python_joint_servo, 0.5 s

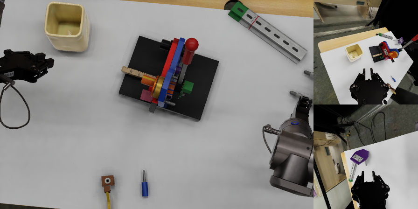R joints 71 56 -118 -115 -133 -66 24, 375 -282 86, 50 -22 -84, -82 18 -54, 31. L joints -5 76 31 -111 -80 31 -8, 403 241 172, 45 -55 -70, -46 -82 35, 18. Camera 149 -7 1087, 20 2 -98, 10 -99 0
right.servo_j([1.235, 0.986, -2.055, -2.002, -2.313, -1.145, 0.420])
right.gripper.move(0.031)
left.servo_j([-0.084, 1.331, 0.547, -1.930, -1.398, 0.541, -0.147])
left.gripper.move(0.018)

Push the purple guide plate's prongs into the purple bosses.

right.servo_j([1.286, 0.721, -2.236, -1.851, -1.730, -1.191, 0.983])
left.gripper.move(0.019)
